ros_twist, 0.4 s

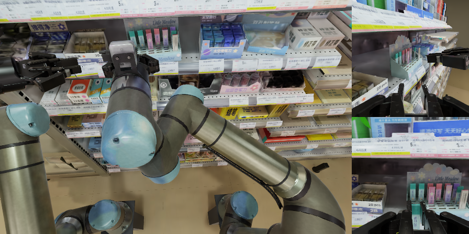R 313 91 1332, 97 11 -21, 11 -99 0, 16. L 297 246 1318, 48 -84 -26, -87 -50 0, 30. Camera -92 -3 1625, 56 -3 -83, -6 -100 -1

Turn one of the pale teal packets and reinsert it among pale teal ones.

right_twist: {linear: {x: 0.077, y: 0.004, z: 0.026}, angular: {x: 0.10, y: -0.16, z: 0.00}}
right_gripper: {position: 0.000}
left_twist: {linear: {x: 0.000, y: 0.000, z: 0.000}, angular: {x: 0.00, y: 0.00, z: 0.00}}
left_gripper: {position: 0.030}
